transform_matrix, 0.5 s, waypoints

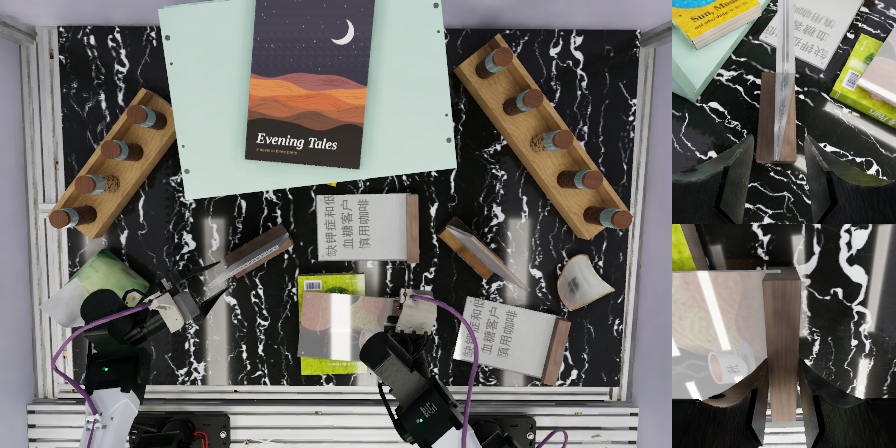R 211 -120 58, 31 0 -95, -9 -100 -3, 23. L 334 204 105, 47 -83 -30, -86 -51 6, 42. Camera 516 4 1006, -10 -1 -100, 1 -100 1
right matrix: 0.946 -0.091 0.312 0.211 -0.095 -0.995 -0.002 -0.120 0.311 -0.028 -0.950 0.058; gripper: 0.023
left matrix: 0.203 -0.859 0.470 0.334 -0.231 -0.508 -0.830 0.204 0.952 0.060 -0.301 0.105; gripper: 0.042

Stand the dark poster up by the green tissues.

right matrix: 0.911 -0.122 0.393 0.222 -0.218 -0.953 0.211 -0.100 0.349 -0.278 -0.895 0.114; gripper: 0.000
left matrix: 0.292 -0.841 0.456 0.297 -0.170 -0.514 -0.841 0.239 0.941 0.168 -0.293 0.167; gripper: 0.058
